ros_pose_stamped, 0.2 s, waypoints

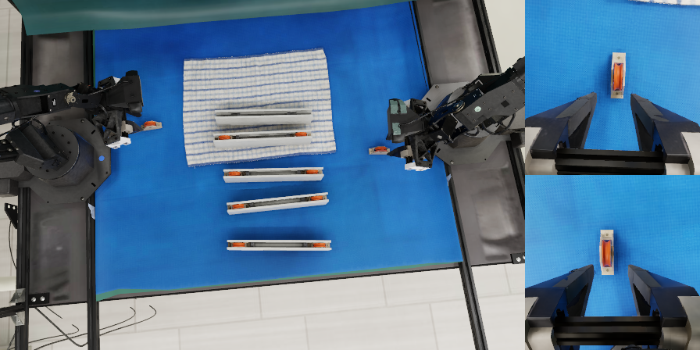R -42 -295 43, 4 41 -91, 99 -10 -1, 32. L 77 296 42, 3 -40 -92, -100 -8 0, 32. Camera -284 25 959, 21 -1 -98, -10 -100 -1
right_pose: {position: {x: -0.0423, y: -0.2954, z: 0.0431}, orientation: {x: -0.726, y: -0.655, z: -0.153, w: 0.142}}
right_gripper: {position: 0.0325}
left_pose: {position: {x: 0.0766, y: 0.2962, z: 0.0423}, orientation: {x: 0.720, y: -0.664, z: 0.148, w: 0.139}}
left_gripper: {position: 0.0325}

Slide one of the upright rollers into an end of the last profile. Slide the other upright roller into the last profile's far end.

right_pose: {position: {x: -0.0422, y: -0.3017, z: 0.0241}, orientation: {x: -0.727, y: -0.657, z: -0.150, w: 0.132}}
right_gripper: {position: 0.0318}
left_pose: {position: {x: 0.0696, y: 0.2975, z: 0.0239}, orientation: {x: 0.717, y: -0.668, z: 0.142, w: 0.137}}
left_gripper: {position: 0.0317}
